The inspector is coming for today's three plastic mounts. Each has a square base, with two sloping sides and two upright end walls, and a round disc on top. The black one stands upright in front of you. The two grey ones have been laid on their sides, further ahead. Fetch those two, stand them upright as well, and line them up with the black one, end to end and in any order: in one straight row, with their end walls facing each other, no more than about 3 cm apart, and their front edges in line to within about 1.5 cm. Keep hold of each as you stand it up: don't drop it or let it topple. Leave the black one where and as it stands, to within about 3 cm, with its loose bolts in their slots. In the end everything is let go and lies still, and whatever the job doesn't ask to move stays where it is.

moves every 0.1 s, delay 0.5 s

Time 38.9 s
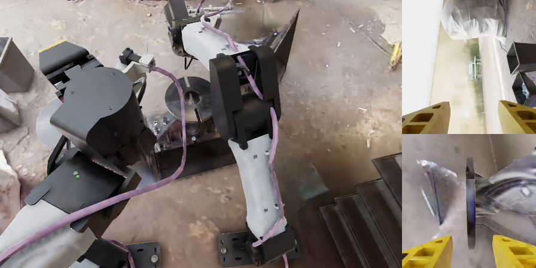C565 R520623384554562557582475449035 L448564309434501575499600497042

R501502508
R500500508
R500499508
R501500507
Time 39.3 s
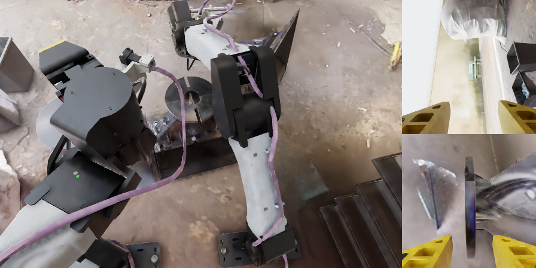C565 R522626386554562557582475449035 L448564309434501575499600497042

R501501505
R501502503
R500501502
R499501501
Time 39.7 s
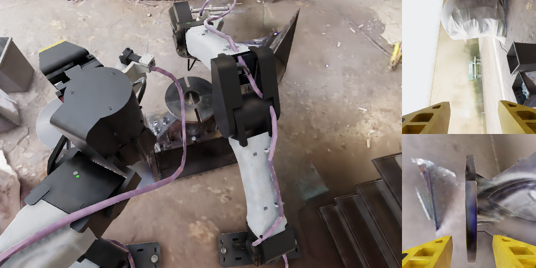C565 R522626386553563557583475450035 L448564309434501575499600497042

hold
hold
hold
R500500499500500500466
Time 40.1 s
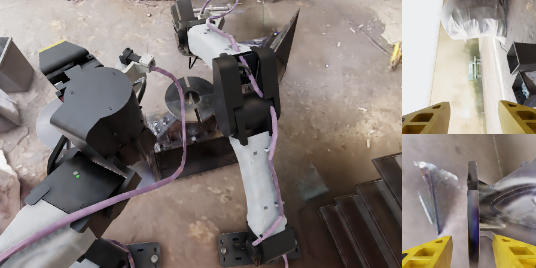C565 R522626388552563557584477450035 L448564309434501575499600497042

R500500499500500500466
R500500499500500500486
R500500500500500500493
R500500500500500500493
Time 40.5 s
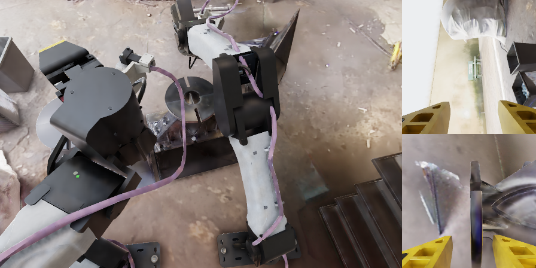C565 R522626388552563557584477450035 L448564309434501575499600497042

R500500500500500500493
hold
hold
hold
